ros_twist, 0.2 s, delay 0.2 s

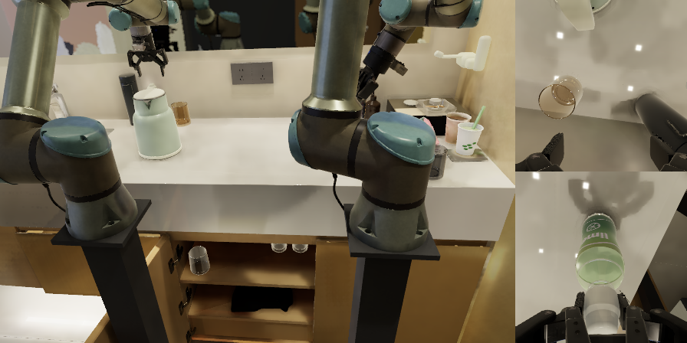R 483 -281 204, -8 49 -87, -99 -17 0, 38. L 794 477 220, 19 3 -98, -15 99 0, 88. Camera -611 -143 592, 86 13 -50, 12 -99 -6

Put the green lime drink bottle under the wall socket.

right_twist: {linear: {x: 0.003, y: -0.001, z: 0.078}, angular: {x: 0.00, y: 0.00, z: 0.00}}
right_gripper: {position: 0.000}
left_twist: {linear: {x: 0.017, y: 0.187, z: 0.033}, angular: {x: 0.00, y: -0.01, z: -0.22}}
left_gripper: {position: 0.088}
